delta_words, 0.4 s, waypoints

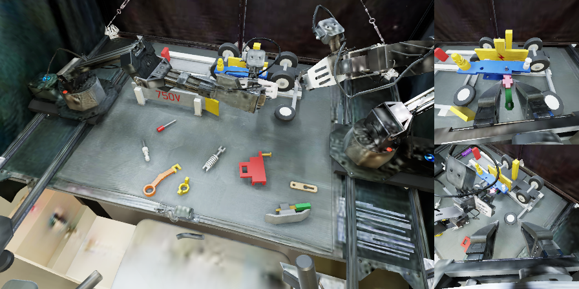R 233 492 576, -38 71 60, 86 3 51, 43. L 98 594 676, 7 47 88, 100 1 -9, 21. Camera 708, -1 81 59, 100 1 0

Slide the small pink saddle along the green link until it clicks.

R left 1 down 7 away 1 tipaway 1 tipright 2 open 1 L right 2 up 4 near 4 ccw 2 tipright 1 close 12
